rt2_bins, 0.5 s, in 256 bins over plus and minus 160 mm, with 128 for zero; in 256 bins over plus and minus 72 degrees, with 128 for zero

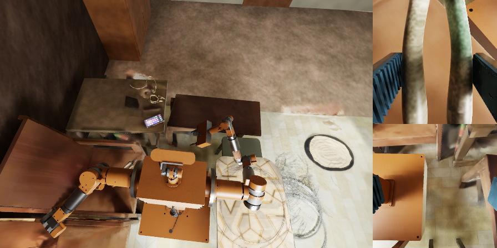R 360 -69 190, -1 59 -81, 100 2 0, 88. L 146 469 -157, 48 -33 -82, -57 -82 0, 55. Camera -146 -50 1362, 46 3 -89, 11 -99 2

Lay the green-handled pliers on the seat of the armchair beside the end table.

0 128 128 128 128 128 128 0 109 173 79 128 129 136 213
